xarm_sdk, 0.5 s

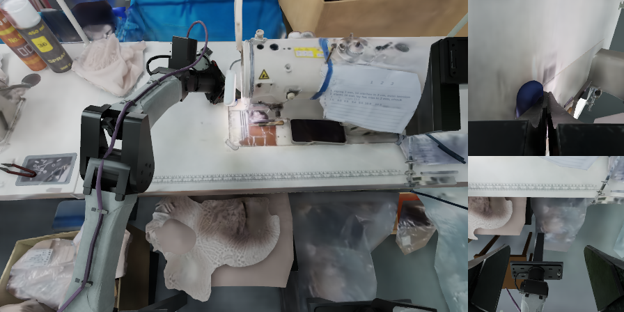R 276 -289 296, 44 1 -90, 1 -100 -1, 87. L 582 -21 14, 38 -78 -50, 8 -51 85, 0. Camera 99 16 569, 44 -3 -90, -3 -100 1
right.set_servo_cartesian([275.9, -288.5, 296.2, -179.4, -25.9, 0.3])
right.set_gripper_position(850)
left.set_servo_cartesian([582.1, -20.5, 13.8, 120.5, -7.5, 21.4])
left.set_gripper_position(0)

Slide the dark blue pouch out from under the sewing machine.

right.set_servo_cartesian([275.8, -288.5, 296.3, -179.4, -25.9, 0.4])
left.set_servo_cartesian([587.1, 61.5, 14.4, 120.4, -8.3, 22.4])
